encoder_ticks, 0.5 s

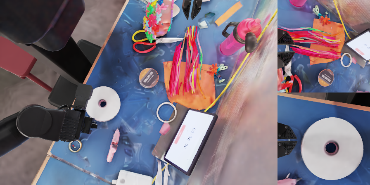R joints 26 -58 42 -133 56 45 60, 109 -241 57, 0 1 -100, 98 21 1, 3. L joints 33 42 18 -126 -5 29 -66, 294 291 185, 24 -51 -82, -90 -43 0, 14. Camera 296 -177 875, -8 16 -98, 91 42 0
2349,1392,2530,540,2680,2562,2726,3,2421,2520,2250,615,1988,2384,1298,14

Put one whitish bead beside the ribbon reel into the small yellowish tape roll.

2520,1332,2342,534,2461,2604,2550,1,2421,2520,2250,615,1988,2384,1298,15
